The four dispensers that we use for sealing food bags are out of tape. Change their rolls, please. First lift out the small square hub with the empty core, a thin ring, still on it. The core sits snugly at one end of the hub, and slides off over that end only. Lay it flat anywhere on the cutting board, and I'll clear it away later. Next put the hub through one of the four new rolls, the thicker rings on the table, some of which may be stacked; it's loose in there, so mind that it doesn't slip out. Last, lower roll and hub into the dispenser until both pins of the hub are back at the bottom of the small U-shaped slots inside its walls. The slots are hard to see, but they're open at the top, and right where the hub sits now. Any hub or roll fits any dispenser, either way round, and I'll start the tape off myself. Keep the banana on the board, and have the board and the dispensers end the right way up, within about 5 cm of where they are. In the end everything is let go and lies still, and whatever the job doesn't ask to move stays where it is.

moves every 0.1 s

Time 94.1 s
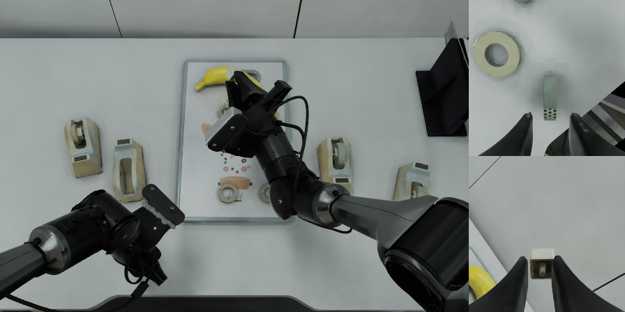C566 R502667362461507592555422529017 L462702293500600502571502430027

L498500499
hold
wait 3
L502507501
L503514502
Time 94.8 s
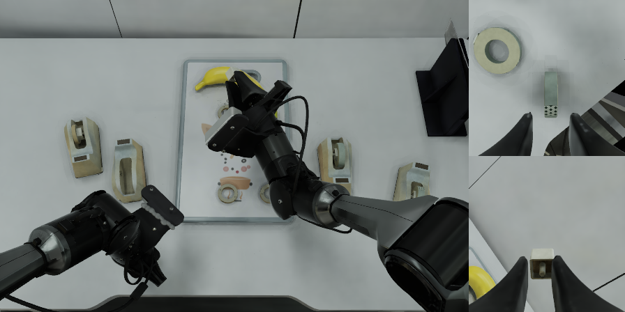C566 R502667362461507592555422529017 L461702293499600501571502430027

L503521503
L503525503
L503518503
L502510503
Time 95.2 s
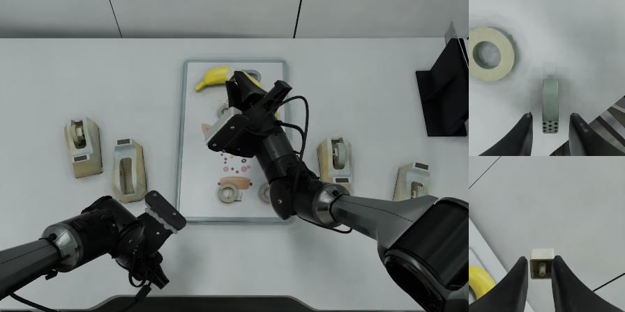C566 R502667362461507592555422529017 L462708293498600501571502430027

L502504503
L502503502
L502503502
L501503502
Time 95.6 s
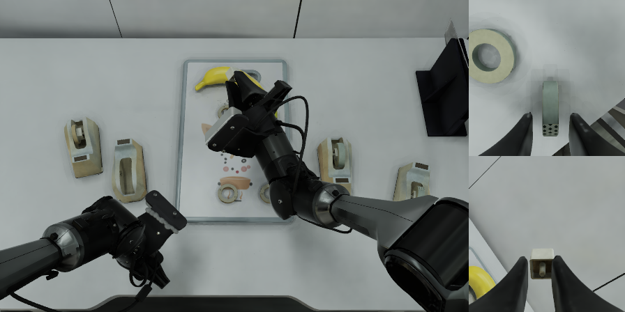C566 R502667362461507592555422529017 L462709293498600501571502430027

L501502502500499500474
L501502501500499500474
L500501501500499500488
L500501501500500500490
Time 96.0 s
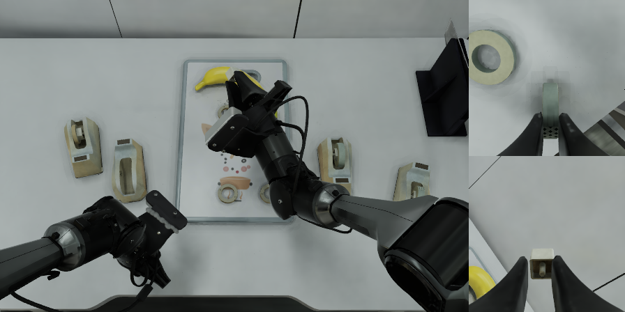C566 R502667362461507592555422529017 L462709293498600501572502430011

L501501501500500500490
L501501501500500500490
L500500501
L500500501
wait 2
L501494501
L501487501
L503475516502502494490
L506465531505504489490
L511458551509507482490
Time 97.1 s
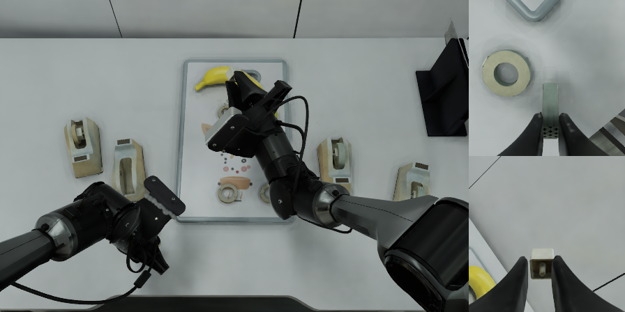C566 R502667362461507592555422529017 L463703300505600504570500429011

L516455562511508478490
L519455569513509476490
L522457571513510476490
L525460571513511477490
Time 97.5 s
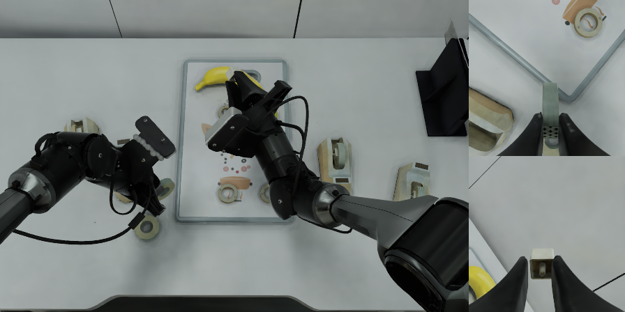C566 R502667362461507592555422529017 L469691324530594516563493423011

L528461571513511478490
L530460570513511479490
L532458569513511479490
L535456566513512479490
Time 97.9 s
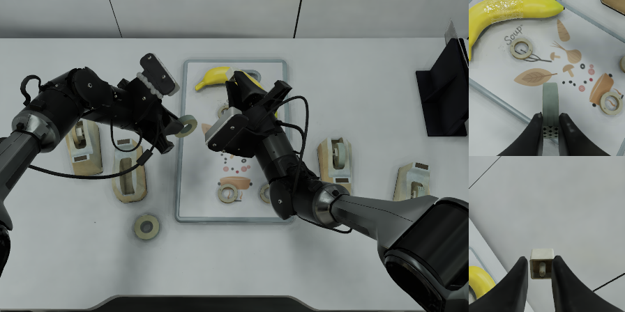C566 R502667362461507592555422529017 L478681349552582525554492416011

L537454564514512479490
L538455552513511480490
L537457541512511482490
L531464521509509486490
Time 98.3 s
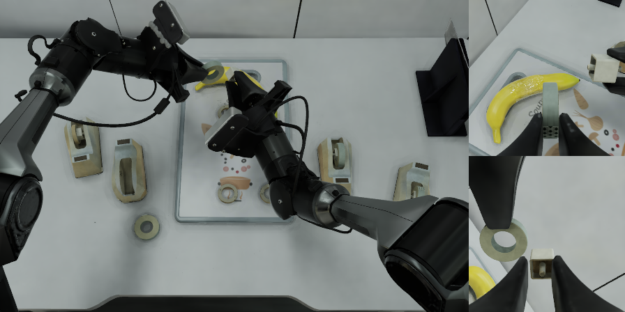C566 R502667362461507592555422529017 L488672368568567529544494410011

L525471506507507490490
L518478493504505494490
L515482486502504496490
L511485487502503497490
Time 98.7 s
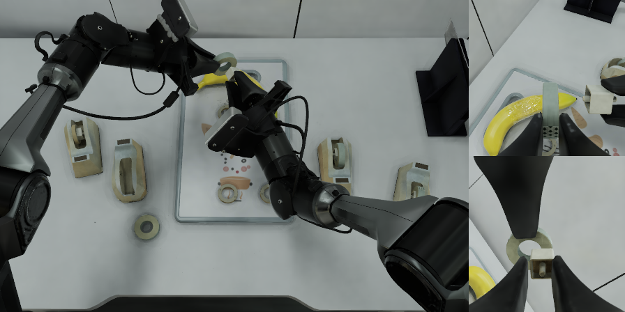C566 R502667362461507592555422529017 L493670369572563528541494409011

L507485489502502497490
L505483493503502497490
L504482495503502497490
L504482496503502498490
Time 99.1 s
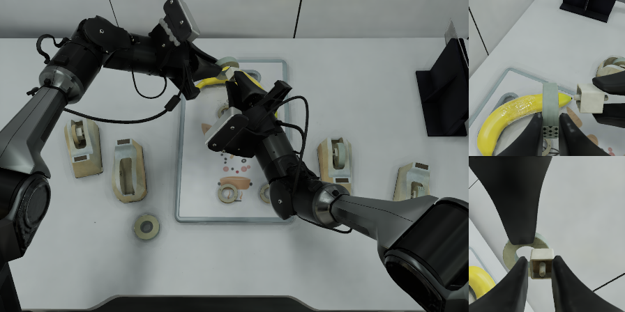C566 R502667362461507592555422529017 L493670368573563528540494409011

L504482496503501498490
L503485496502501498490
L503489497
L502495497
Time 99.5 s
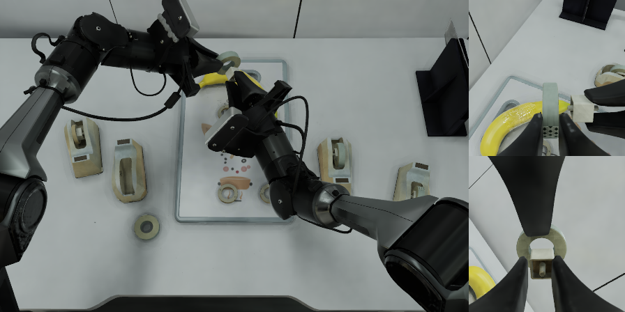C566 R502667362461507592555422529017 L494666367574561529540495408011

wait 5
L501500499
L501500497
L502500496
L503501493
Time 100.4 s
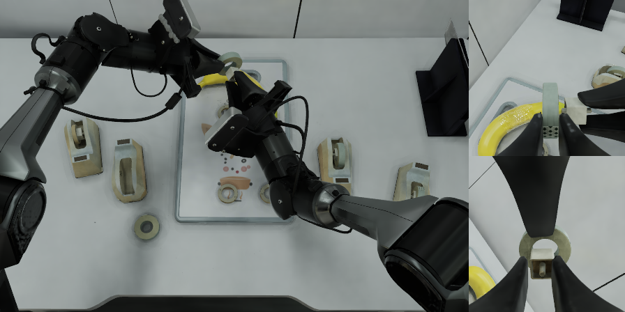C566 R502667362461507592555422529017 L495665366574561528539495408011

L503502492
L503502493
L502502494
L502502496
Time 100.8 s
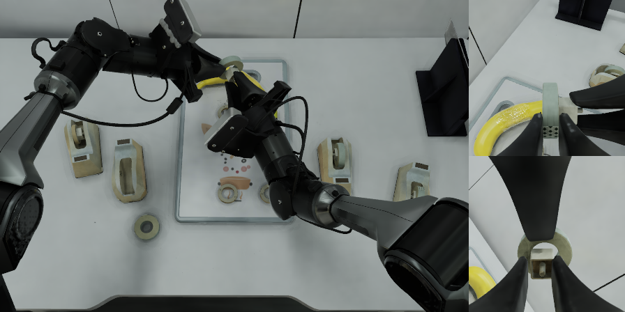C566 R502667362461507592555422529017 L495665364574561529540496408011

L502502497
L503502497
L503502497
L503502497
L503502497
L503502497
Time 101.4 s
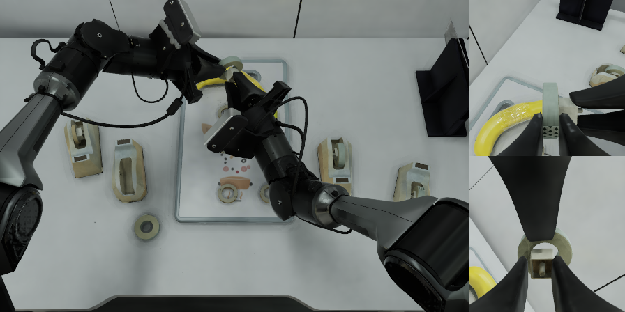C566 R501668362461507592555422530017 L495665364574561530540496409011

L503501498
L502501498
L502501498
L502501498
L502501498
L502501498
L502501498
L501501498
L501501498
L501500498
L501500498
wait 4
L500501501
L499501503
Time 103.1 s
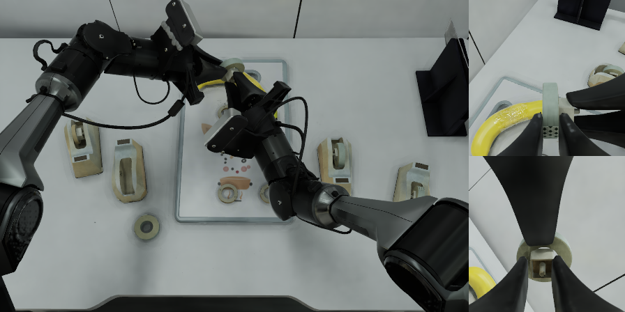C566 R502667362461507592555422529017 L496666362574561528538495408011

L497501506
L491501515502497500490
L491501515502496500490
L491501515502496500490
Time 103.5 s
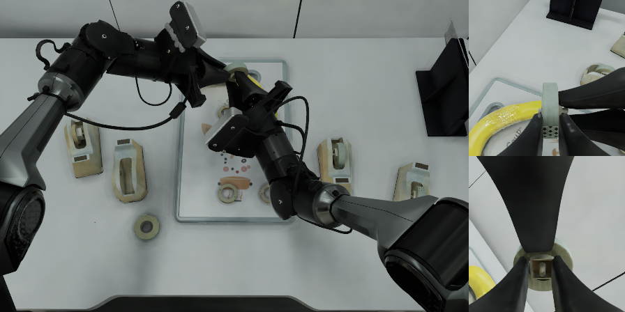C566 R502667362461507592555422529017 L497666362575561526537494407011

L491501514502496500490
L491500513502496501490
L492501510502496501490
L493501508502496500490
L493501507502496501490
L494500506502496501490
L494499507503497501490
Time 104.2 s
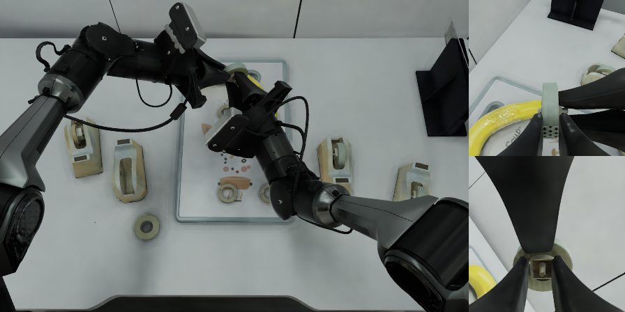C566 R502668362461508592555422530017 L497666361575561526538493408011

L494499507503497501490
L494500507502498501490
L494499507502498501490
L494499507502498501490
L495499507502498501490
L495499507
L495499507
L495499506
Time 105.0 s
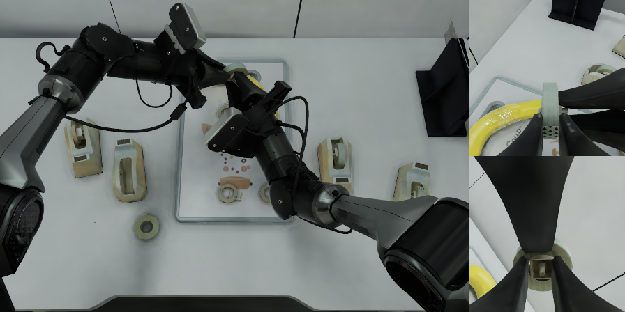C566 R502668362461507592555422529017 L497666361575561527538494408011

L496499505
L496500505
L497499504
L498500503
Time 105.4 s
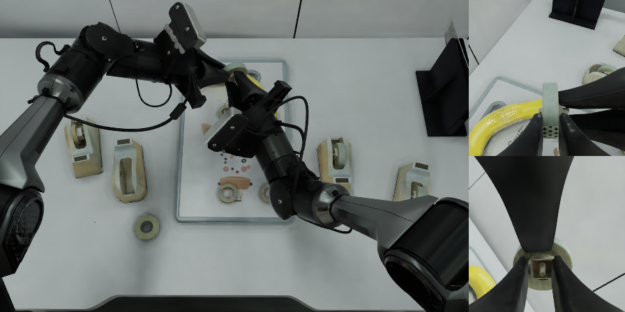C566 R502667362461507592555422529017 L497666362574561527538495408011

L498500502
L499500502
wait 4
L500500498
L501500496
L501500496
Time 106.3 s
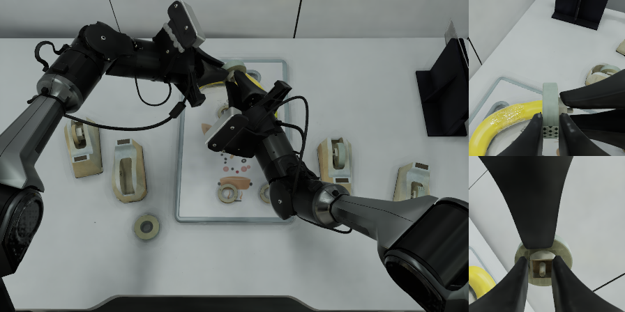C566 R502667362461507592555422529017 L496666362574561528539495408011

L500500496
L500499497
L500499497
L500499497
L500499497
L500500497
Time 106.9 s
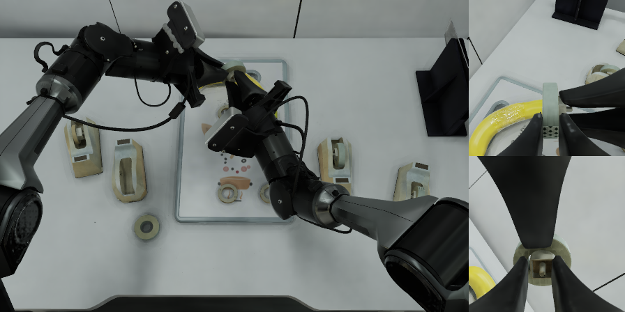C566 R502667362461507592555422529017 L496666362574561528539495408011

L500500498
hold
hold
hold
L501499497
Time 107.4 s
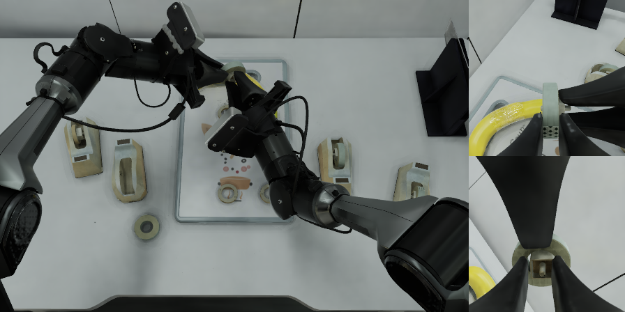C566 R502667362461507592555422529017 L496666362574561528539495408011

L502498495
L502498496
L502499498
L502499499
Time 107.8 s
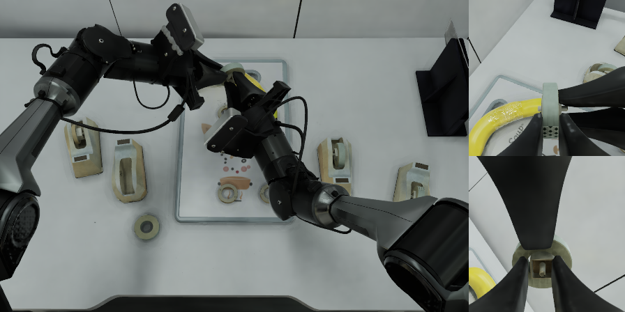C566 R501667362461507592555422529017 L496665361574561528539495408011

L502499499
L502500499
L502500499
L502499499
L502500499
L502500499
L502500499
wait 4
R501500500500500500516
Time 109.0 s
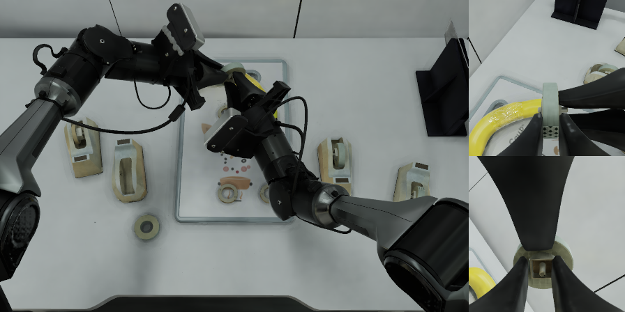C566 R501667362461507592555422529018 L496665361574561529540496408011

R501500500500500500516
R500500500500500500513
hold
hold
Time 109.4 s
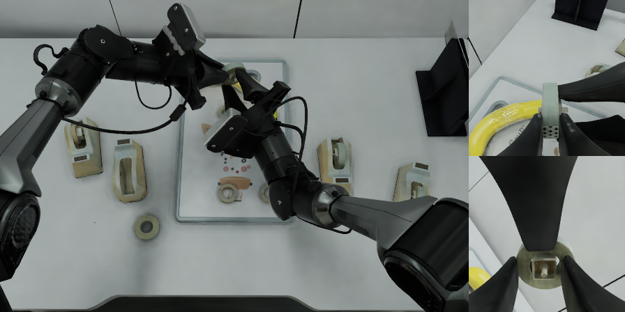C566 R501667362461507592555422529031 L496665361574561529540496408011

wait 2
R503500493 L498500503
R506500487 L496500507
R501509470495495502535 L491502511499498502490
R495515458489490504535 L485504516499495505490
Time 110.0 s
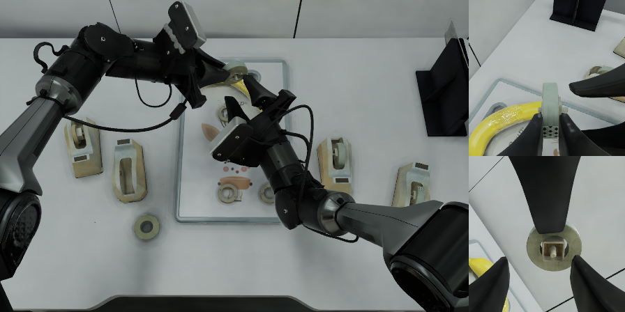C566 R503670357459510591554423533054 L496665361574561529539496408011

R477531447480482507521 L473511514496487510490
R463543442472476508500 L463516511493481515490
R453553440467472507500 L456519503491474518490
R449556439464472506500 L451519498490470519490
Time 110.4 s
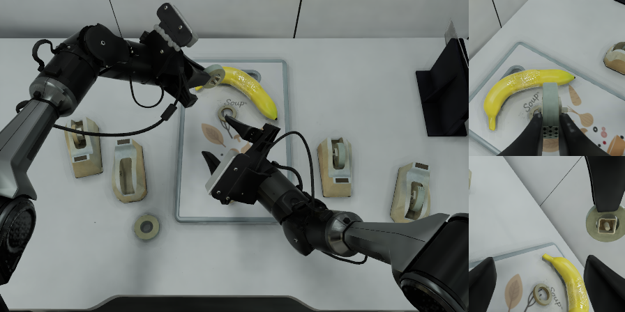C566 R492683340437529572549443565066 L486670362557575534556495418011

R448555441465474504500 L452521490489469518490
R449556443465476503500 L454522486489469516490
R451550447467478502500 L454523481488468514490
R453546449469480502500 L454523479488466512490
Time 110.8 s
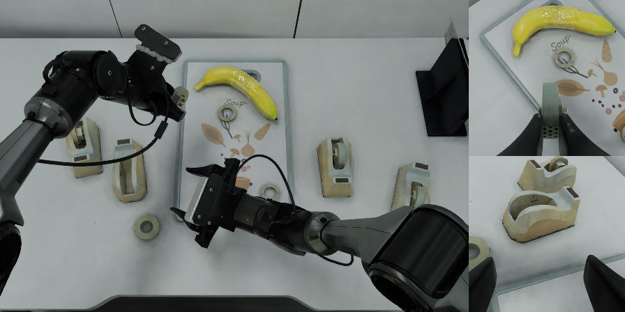C566 R476700322420547539531476592066 L473677355529589536581497441011

R461537457475483500500 L455524474486464511490
R468530464480486500500 L455525470485462510490
R479520476487491499500 L456527466484461508490
R486512485492495499500 L457527464483460506490
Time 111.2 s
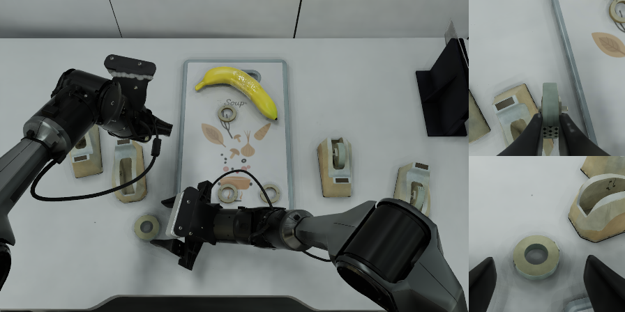C566 R466710311416552516518497598066 L460686344506596526598499479011

R492505493496497500500 L463523468486465504490
R495502497 L468519473488469502490
R497502499 L476513483492478502490
R497501499 L482508490495484501490
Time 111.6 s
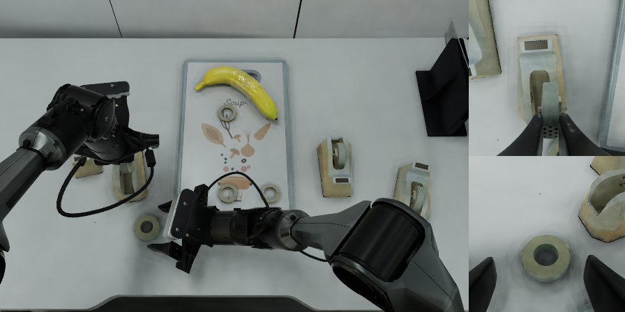C566 R465711310416553514516500599066 L452692334498599512599500510011

R497500499 L488503497498491501490
R497500499 L491501500500495501490
R498500500 L493500502
L494500502
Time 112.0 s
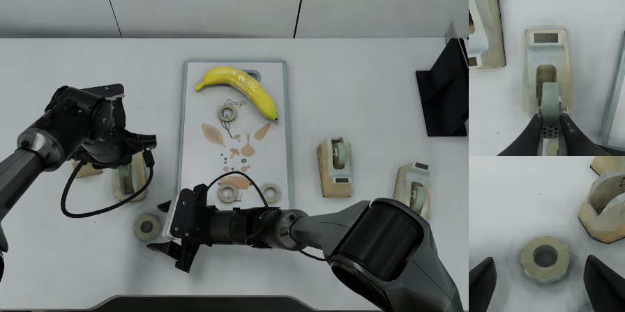C566 R465711310416552514516500599066 L451692333498599511599501515011

L494500502
L494500503
L495500503
L496500502
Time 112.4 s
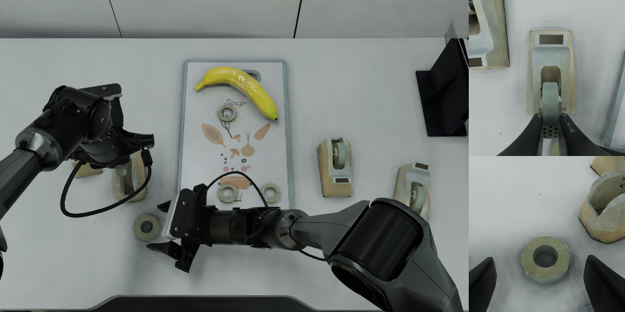C566 R465711310416552514516500599066 L450692334497599511599501516011

L498500501
hold
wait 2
R495502501 L501503499
R491506503 L502506496500501500490
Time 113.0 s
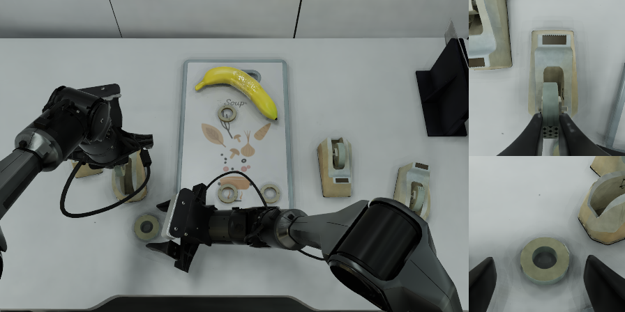C566 R464712311416552514516500599066 L449693333496599511599502517011

R486510505 L502510497
R485513505 L502512499
R486514505 L502512501
R488514504 L501513501
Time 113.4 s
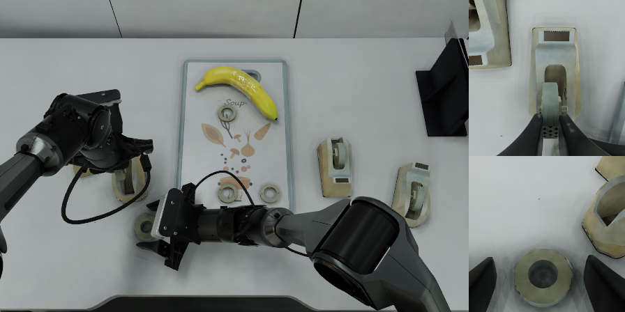C566 R459715312415551513514499599066 L449695333497599512599501516011

R494510503 L500514501
R498506502 L500515500
R501503502 L500517500
R501502502 L501518500
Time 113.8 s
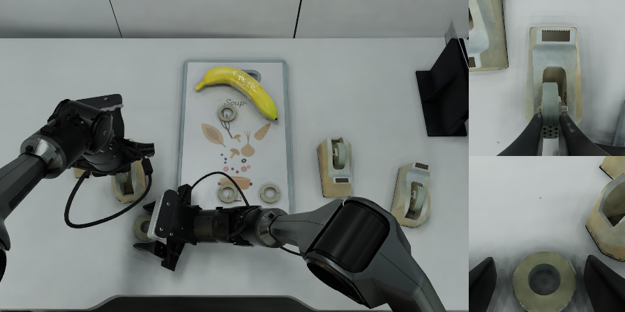C566 R458717312415551512513499599066 L449699333497599512599501516011

R501502503 L501517501
R501502503 L501517501
R501502502499502499460 L501512501
R501502501500501499460 L500508501
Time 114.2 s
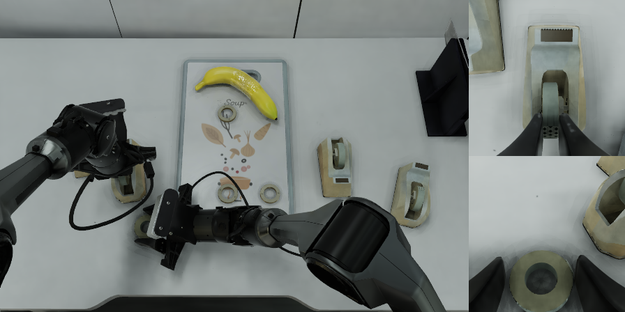C566 R458717312416552513515499599048 L449703333497599512599501516011

R501501500500501499460 L500505500
R501501500500500499460 L500505500
R501501500500500499460 L501505500
R501501500500500499460 L501505500
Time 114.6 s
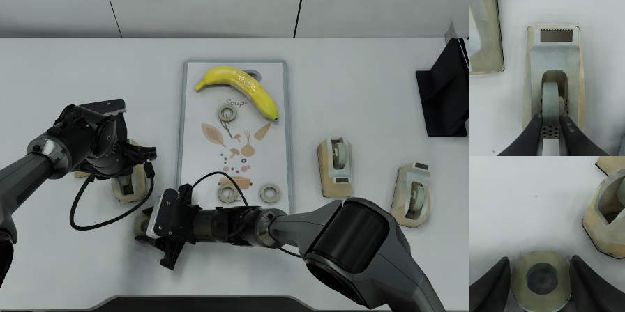C566 R458717312416552514516500599043 L449703333497599512599501516011

L501504500
L500502500
hold
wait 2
L500500500500500500516
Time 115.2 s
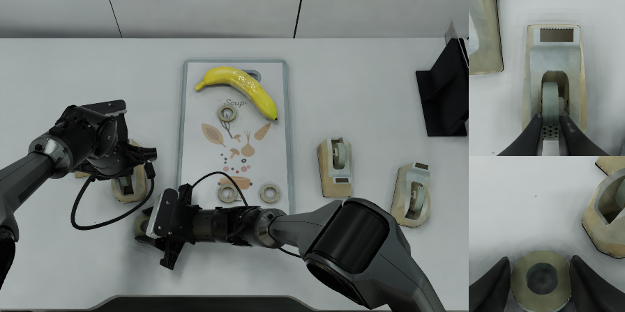C566 R458717312416553514516500599043 L449704333497599511599501516011

L500500500500500500516
L500500500500500500512
hold
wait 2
R501494499 L500493501
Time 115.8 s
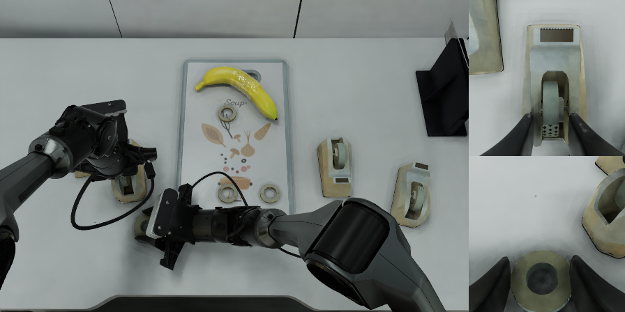C566 R458717312416553514516500599043 L449704333497599511599501516026

R501487499 L500485502
R504480500507496493490 L484480515502499501500
R506473501514492488490 L469476528504498501500
R510473502523488481490 L451480541506496501500
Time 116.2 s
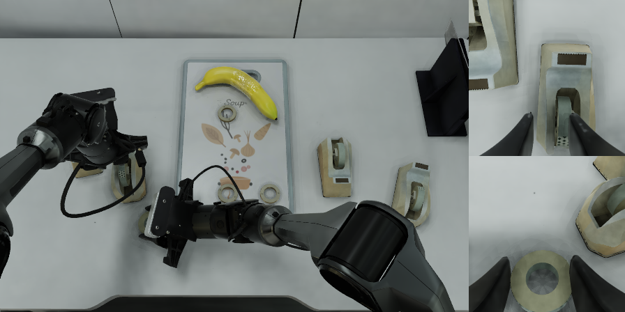C566 R460713313422561515511490599043 L443699339496599514598501519026

R512475502529486478490 L440487547507496502500
R516480501532486476490 L446495540506497502500
R520485499534486476490 L457498532505498502500
R526490496534487475490 L474498522504499501493
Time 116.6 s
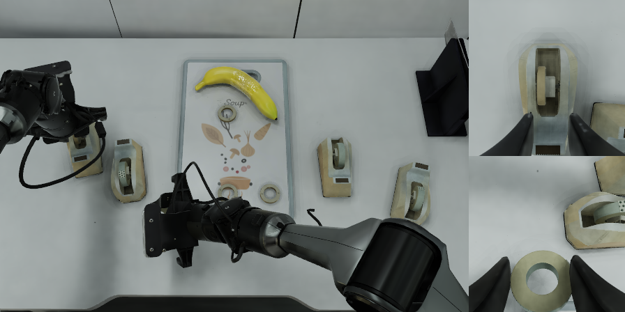C566 R466707313439574528488457589043 L426698351493598519597502524024

R532496493533487474490 L485497516503500500493
R539502489531487471490 L494497510
R543505487530487469490 L498496507
R545506486524488467490 L501496505
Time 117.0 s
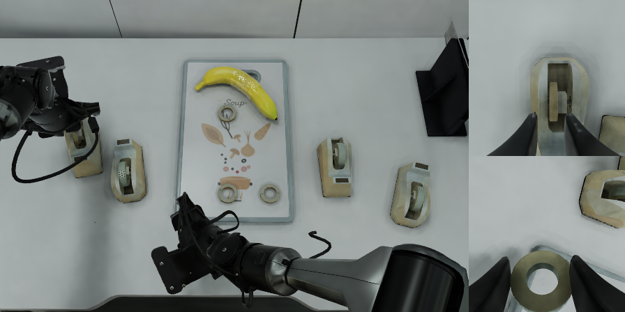C566 R478708308459579546457439566043 L423699353492598520597503524020

R546506485518490466490 L501496504
R545506484510492465490 L501496504
R545507483505493464490 L501497504
R546507481499494461490 L501497503
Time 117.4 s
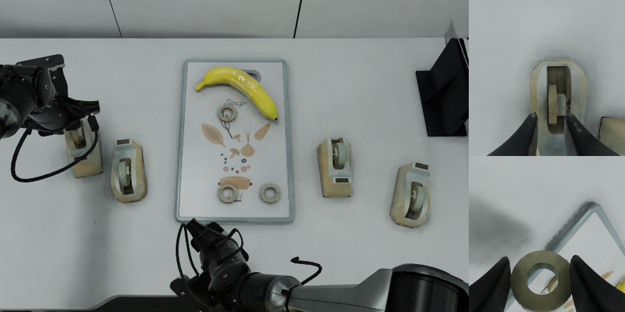C566 R493710304487583554429454554043 L423698354493598521597502523020

R547507479495494460490 L501498501
R540506479492494463490
R536509479491495466490
R525509484492497475490
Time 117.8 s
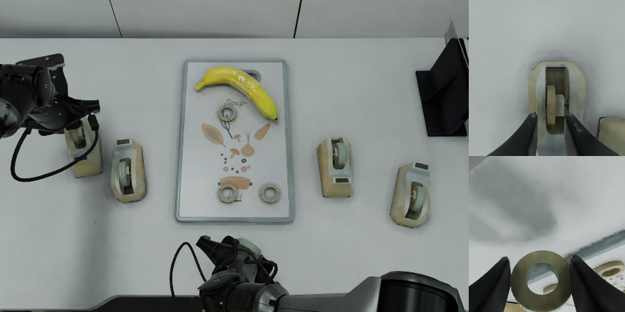C566 R505712298516586549415486551043 L424698354493598521597502523020

R517507488493498482490
R507504493495498491490
R502503496497498496490
R499503497
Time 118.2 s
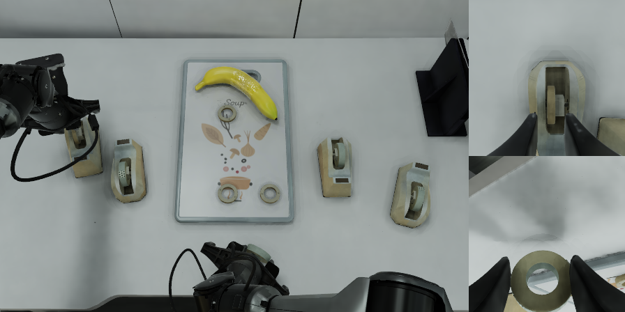C566 R510713296528585545414502550043 L424698354493598521597502523020

R498503498
R498503498
R498503498
R498502498
R498501499
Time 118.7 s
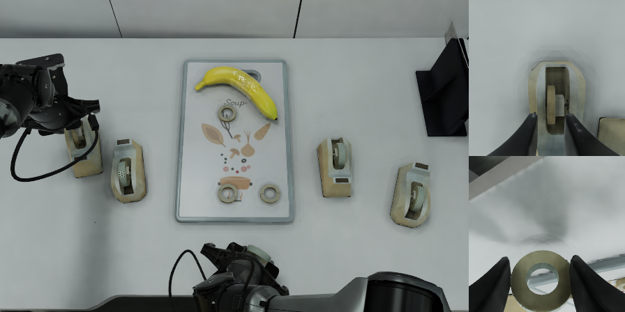C566 R510714295528585545413503550043 L424698354493598521597502523020

R498500499
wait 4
R499504500 L500507501
R499508500 L500514502
R499510500 L500519502
